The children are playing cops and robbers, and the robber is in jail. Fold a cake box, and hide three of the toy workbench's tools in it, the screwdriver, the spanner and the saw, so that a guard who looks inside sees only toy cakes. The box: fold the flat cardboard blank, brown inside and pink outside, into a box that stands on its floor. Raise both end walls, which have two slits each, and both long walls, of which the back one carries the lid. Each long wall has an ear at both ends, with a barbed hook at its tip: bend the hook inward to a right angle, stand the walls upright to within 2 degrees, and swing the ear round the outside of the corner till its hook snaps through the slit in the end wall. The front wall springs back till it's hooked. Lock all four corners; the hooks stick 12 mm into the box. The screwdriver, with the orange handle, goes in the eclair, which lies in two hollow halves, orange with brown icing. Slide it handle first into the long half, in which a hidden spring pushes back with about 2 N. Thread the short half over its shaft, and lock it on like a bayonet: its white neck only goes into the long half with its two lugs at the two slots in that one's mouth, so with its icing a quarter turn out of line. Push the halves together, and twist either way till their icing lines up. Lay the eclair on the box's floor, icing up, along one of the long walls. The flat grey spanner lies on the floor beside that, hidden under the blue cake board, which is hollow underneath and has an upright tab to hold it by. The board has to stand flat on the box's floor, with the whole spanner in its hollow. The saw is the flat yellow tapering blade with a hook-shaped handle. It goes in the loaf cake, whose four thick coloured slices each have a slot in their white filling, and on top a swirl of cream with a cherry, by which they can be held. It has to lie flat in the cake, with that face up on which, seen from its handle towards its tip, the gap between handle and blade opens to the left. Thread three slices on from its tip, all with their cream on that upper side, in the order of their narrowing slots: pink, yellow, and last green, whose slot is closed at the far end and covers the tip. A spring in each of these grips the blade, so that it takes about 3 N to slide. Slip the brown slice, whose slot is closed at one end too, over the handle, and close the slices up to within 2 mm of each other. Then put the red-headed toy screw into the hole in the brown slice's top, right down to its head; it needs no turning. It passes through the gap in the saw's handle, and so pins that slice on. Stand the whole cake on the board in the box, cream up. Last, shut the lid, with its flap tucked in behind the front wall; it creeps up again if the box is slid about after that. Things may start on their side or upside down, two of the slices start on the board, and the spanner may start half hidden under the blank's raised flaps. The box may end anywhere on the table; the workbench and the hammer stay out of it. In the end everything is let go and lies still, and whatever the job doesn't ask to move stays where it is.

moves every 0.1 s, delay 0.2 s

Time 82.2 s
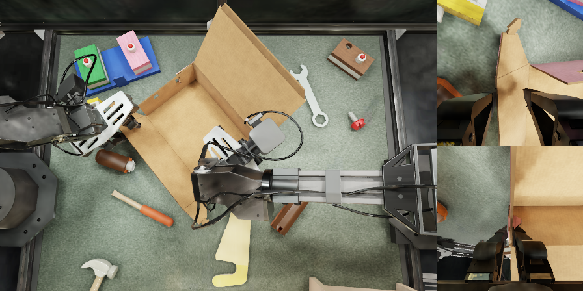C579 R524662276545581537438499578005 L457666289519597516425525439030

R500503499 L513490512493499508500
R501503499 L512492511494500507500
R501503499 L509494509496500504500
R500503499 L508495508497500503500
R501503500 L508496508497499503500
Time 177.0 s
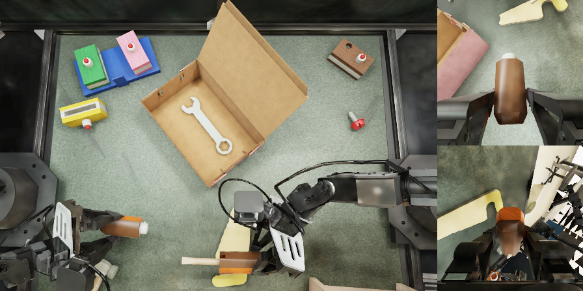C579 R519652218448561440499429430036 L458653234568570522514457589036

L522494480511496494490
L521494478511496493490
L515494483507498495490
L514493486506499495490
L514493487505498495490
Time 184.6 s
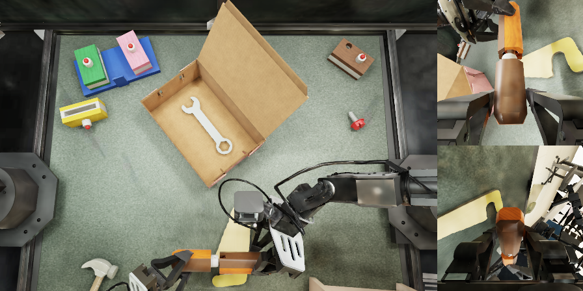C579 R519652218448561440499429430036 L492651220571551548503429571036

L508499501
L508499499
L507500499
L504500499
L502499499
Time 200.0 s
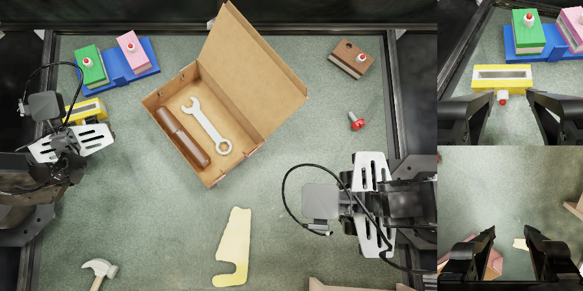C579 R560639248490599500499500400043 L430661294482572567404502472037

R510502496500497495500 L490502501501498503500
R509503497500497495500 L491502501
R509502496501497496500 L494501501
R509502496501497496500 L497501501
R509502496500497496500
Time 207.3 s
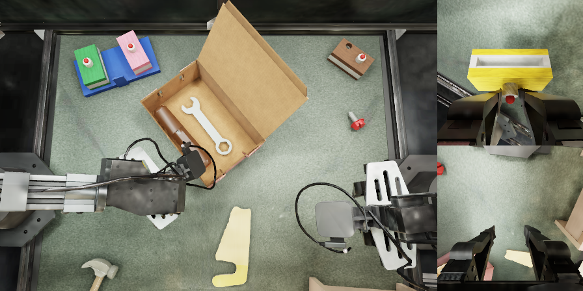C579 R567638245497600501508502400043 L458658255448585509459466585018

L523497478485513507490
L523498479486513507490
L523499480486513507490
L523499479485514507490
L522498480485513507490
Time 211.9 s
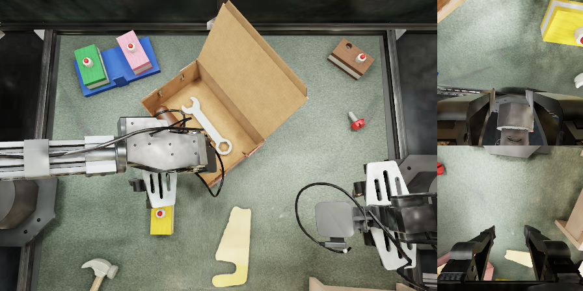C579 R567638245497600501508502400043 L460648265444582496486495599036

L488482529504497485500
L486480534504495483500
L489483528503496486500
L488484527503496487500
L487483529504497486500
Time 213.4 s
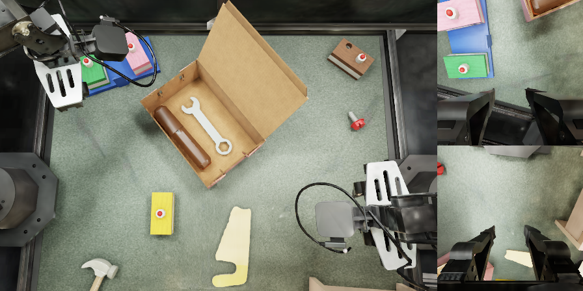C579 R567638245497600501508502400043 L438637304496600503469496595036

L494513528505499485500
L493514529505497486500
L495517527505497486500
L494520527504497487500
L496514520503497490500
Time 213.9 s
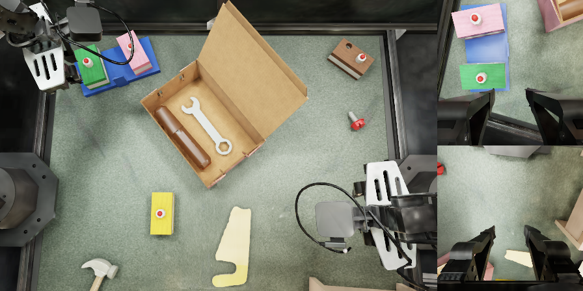C579 R567638245497600501508502400043 L433644314515599507469498595036

L499511517502498492500
L500510516503499492500
L500509515503499493500
L499507514503498494500
L500505513502498495500
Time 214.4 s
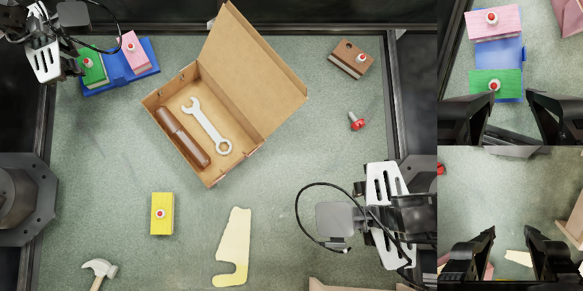C579 R567638245497600501508502400043 L431652321526596509467500595036

L501504511502498495500
L501502511503498495500
L501503510502499496500
L500502511502499496500
L500501510502499497500
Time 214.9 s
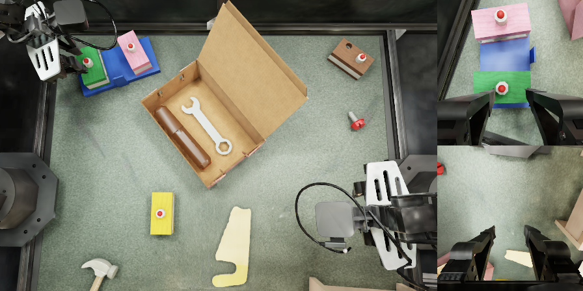C579 R567638245497600501508502400043 L430656324532594510467501594036

L501498508503499497500
L501497506502499498500
L501496505
L502496506
L502496506502499499500
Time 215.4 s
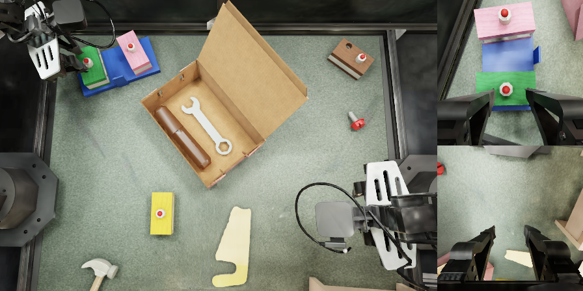C579 R567638245497600501508502400043 L430657325534594510467502594036

L501496505
L501497504
L501496504
L501497503
L501497503
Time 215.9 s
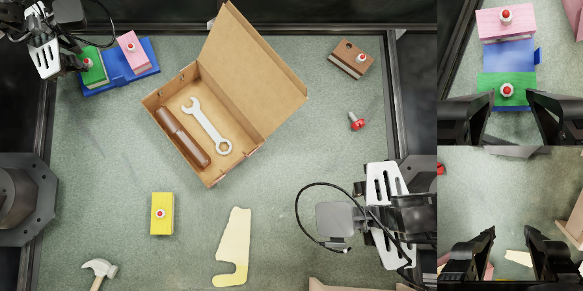C579 R567638245497600501508502400043 L430657326534593510466502594036

L501498501
L501498502
hold
hold
hold
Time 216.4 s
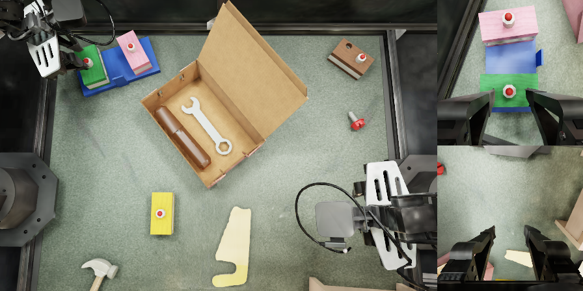C579 R567638245497600501508502400043 L430656327534593511466501594036

hold
L499506500501499500500
L499510500
L499512498
L499514495
L499515495
L498515494
L498515494
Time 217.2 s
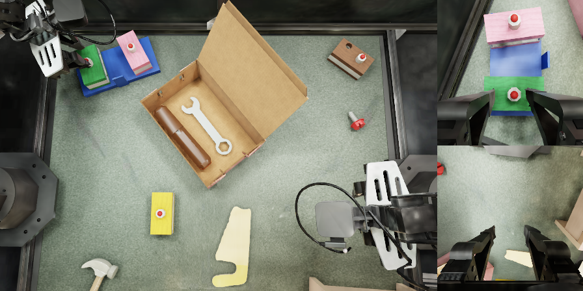C579 R567638245497600501508502400043 L430658328535593515464498593036

L498515494
L499513494
L498510494
L498508494
L498507494
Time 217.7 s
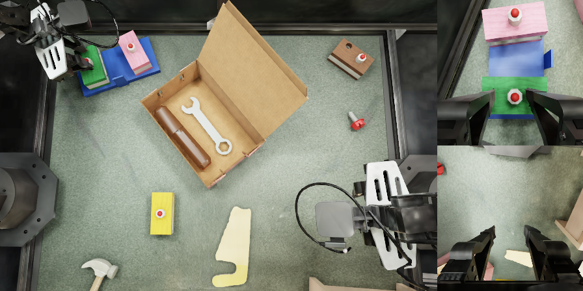C579 R567638245497600501508502400043 L431661328535593515464498593036

L498506494
L498507494
L499505495
L499503498
L499501499
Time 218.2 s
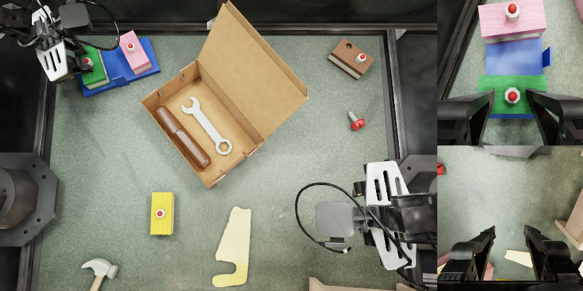C579 R567638245497600501508502400043 L430663327534593513465500594036

hold
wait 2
L500500500500500499464
L500500500500500499464
L500500499500500500479
L500500499500500500483
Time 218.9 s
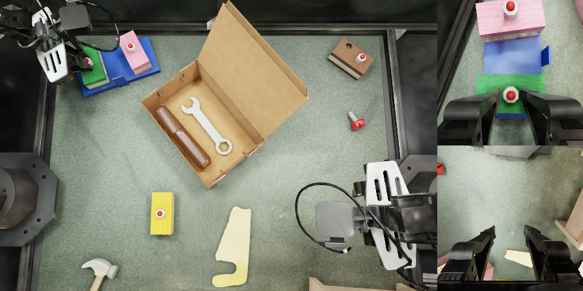C579 R567638245497600501508502400043 L430663327535593513465500594020

L500500500500500500483
L500501500500500500483
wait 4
L501490500
L501482499
L513469483501505500490
L525459469502509499490
L528467460502511499490
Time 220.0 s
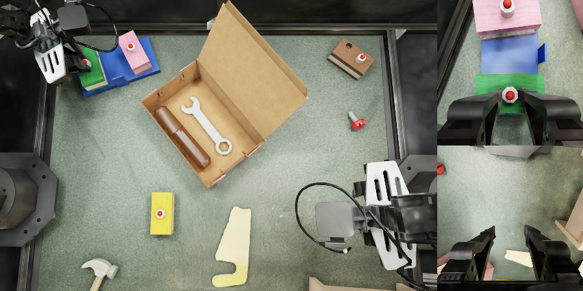C579 R567638245497600501508502400043 L430660324534593511465502594018

L522481458502509500490
L515489461502507500490
L511492472501505499490
L511493473501505499490
L512493467501505500490
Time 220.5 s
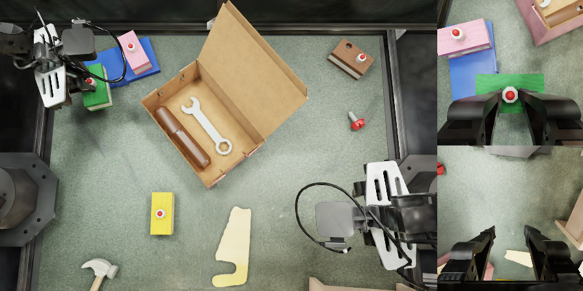C579 R567638245497600501508502400043 L439652307535593508478501598018

L515492461501506500490
L512493470501505499490
L510494471501506499490
L510495467501506499490
L513495461501507500490
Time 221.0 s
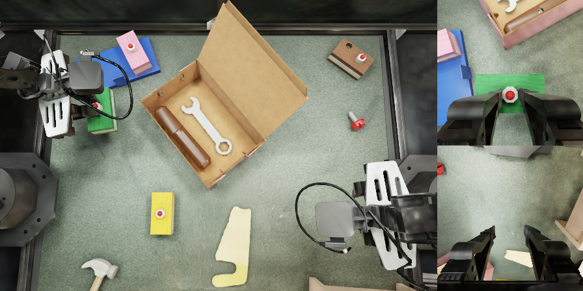C579 R567638245497600501508502400043 L443650295536593505484500599018

L511496469501506500490
L510497470501505499490
L510498467501505499490
L512499461501507499490
L510499470501506500490
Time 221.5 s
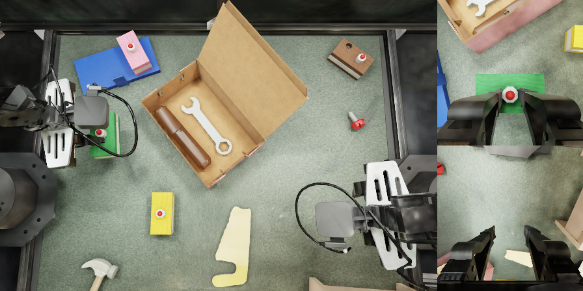C579 R567638245497600501508502400043 L446650280536593503491501600018

L509500471501504500490
L509501468502503499490
L510501466502504499490
L512502464502504499490
L513504464
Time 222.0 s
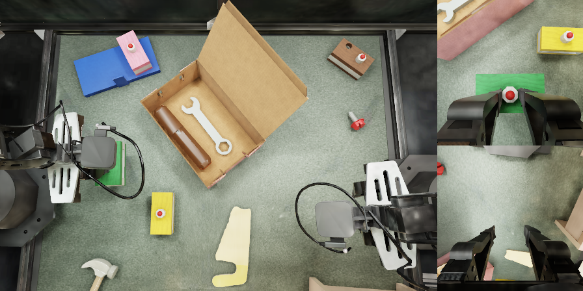C579 R567638245497600501508502400043 L450651263536593501497500600018

L511504470
L512504470501503500490
L514506468
L514504472
L518505477502503498490
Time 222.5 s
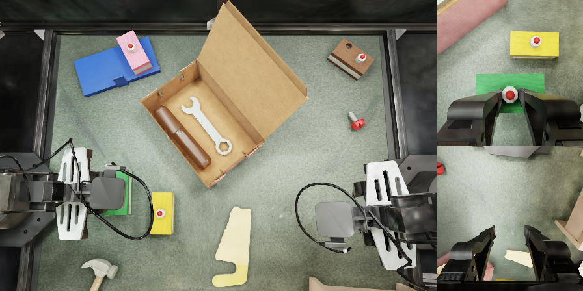C579 R567638245497600501508502400043 L454654249535594501497500600018

L519507482
L516505487
L514506492
L513508497
L512509498
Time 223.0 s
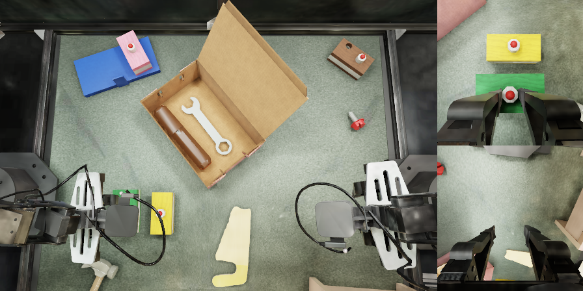C579 R567638245497600501508502400043 L457658242535594501499499600018

L509508499
L506507500
L505507500
L504507500
L504507500
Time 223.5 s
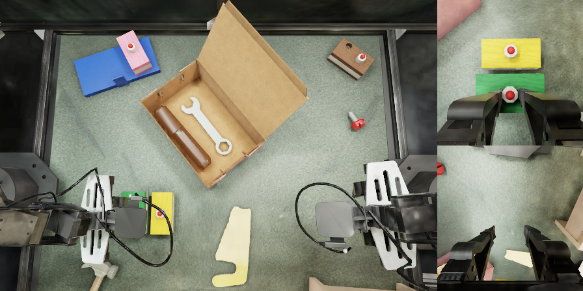C579 R567638245497600501508502400043 L460662241536593501500499600018

L505507500
L505505500
L504503500
L502501501
L502500501
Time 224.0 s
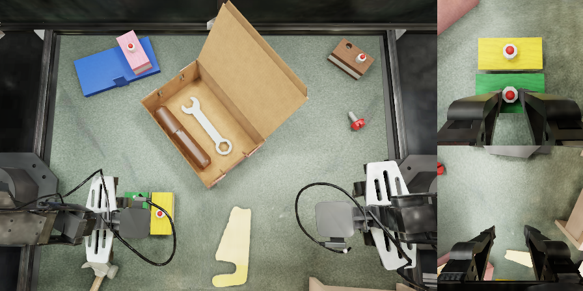C579 R567638245497600501508502400043 L461665241536593501500499600018

L502499501
L502499501
L503499501
L503499500
L502499500
L502499500
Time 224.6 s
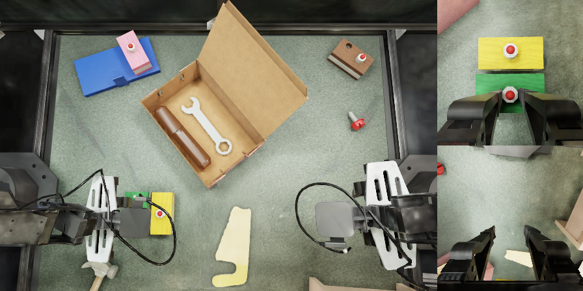C579 R567638245497600501508502400043 L461665241536593501500498600018

L502499500
hold
L502498499
L502499499
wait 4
L501501499
L501502498
L501503499
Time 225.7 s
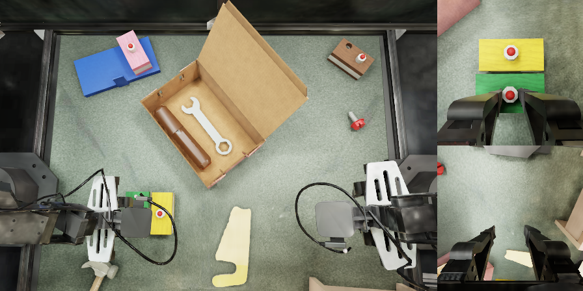C579 R567638245497600501508502400043 L461665241537593501500499600018

L500503499
L499503499
L499504499
L499503499
L497503499
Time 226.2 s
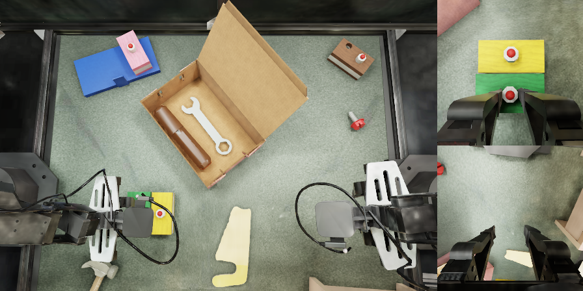C579 R567638245497600501508502400043 L462666241537593502499499600018

L497503499
L497502499
L497502499
L496502499
L497502500
L497502500
L497502500
L499501499
hold
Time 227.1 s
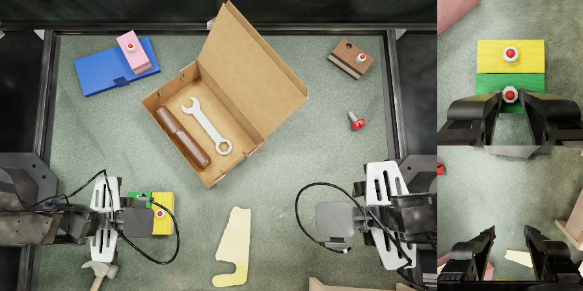C579 R567638245497600501508502400043 L462666241537593502500499600018

hold
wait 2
L499500501500499500519
L500500500500500500519
L500500500500500500515
hold
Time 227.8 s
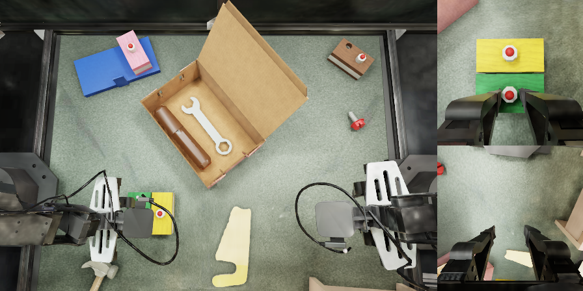C579 R567638245497600501508502400043 L462666241537593502500498600027

hold
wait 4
L500487501
L500474502
L503453505499498499500
L505441509499497498500
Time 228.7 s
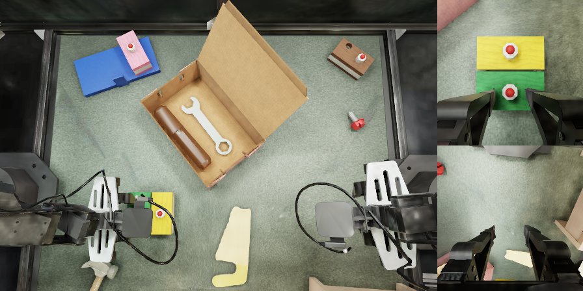C579 R567638245497600501508502400043 L460664241535594502500498600035

L504456523499494498500
L502475535500493498500
L501487543500491499500
L501491532500493499500
L501492532499494498500
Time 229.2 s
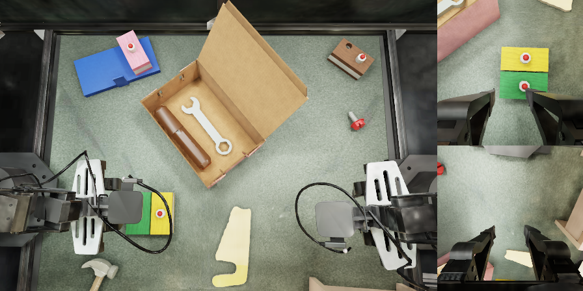C579 R567638245497600501508502400043 L460650251535594504493498600035

L501493535499494498500
L499494543500492498500
L501494532500494498500
L501493532500494498500
L500494535500494498500
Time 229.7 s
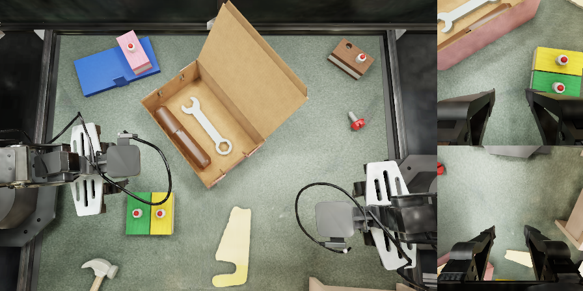C579 R567638245497600501508502400043 L458650264534594506485499599035

L499495544500491498500
L500496535500493498500
L499496534500493498500
L499496537500494498500
L497495545500492499500
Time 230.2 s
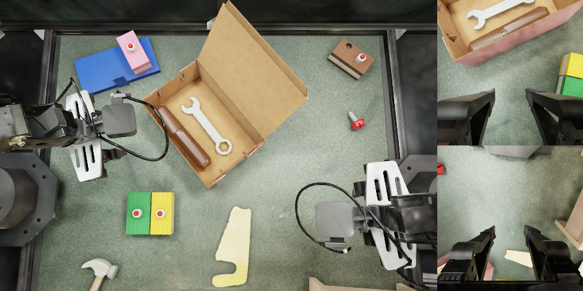C579 R567638245497600501508502400043 L457649279535593509477499597035

L498495535500493499500
L500495534500494499500
L501496537500496498500
L500496539501495498500
L501495542501494498500
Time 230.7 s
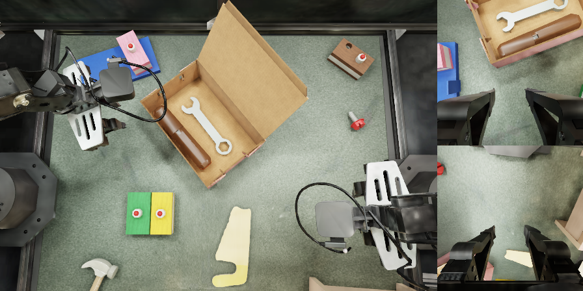C579 R567638245497600501508502400043 L455649294534593511469499595035

L503495543500495499500
L504494539500496498500
L502495541500495499500
L502496542501495499500
L501495541501495499500
